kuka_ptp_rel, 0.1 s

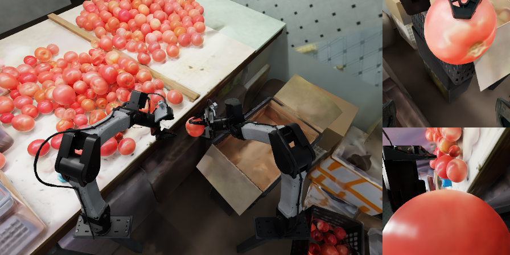R joints 26 117 69 19 -62 68, 371 0 143, -2 98 -22, -5 -22 -97, 85. L joints -17 104 73 -24 49 46, 375 93 145, 13 -83 -54, -99 -17 2, 88. Camera -165 27 923, 57 -2 -82, 0 -100 2

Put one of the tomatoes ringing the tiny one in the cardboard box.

R: PTP_REL {A1 -0.40, A2 -1.54, A3 1.19, A4 -7.09, A5 2.68, A6 -2.62}
R: GRIP(83.2)
L: PTP_REL {A1 1.12, A2 -0.43, A3 0.68, A4 -2.40, A5 -1.96, A6 -0.65}
L: GRIP(85.0)
